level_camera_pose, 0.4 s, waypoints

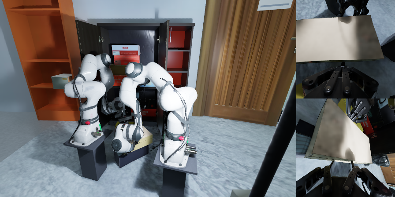R -102 739 931, 22 61 76, 58 -71 40, 56. L -194 737 1090, 24 89 -38, -87 2 -50, 1. Camera 921, 0 33 94, 100 -1 0
R474685483522561576558429540056 L451684523524589462413502450001

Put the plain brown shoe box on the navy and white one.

R474686480521560577557428540056 L451686528524590464412504452000
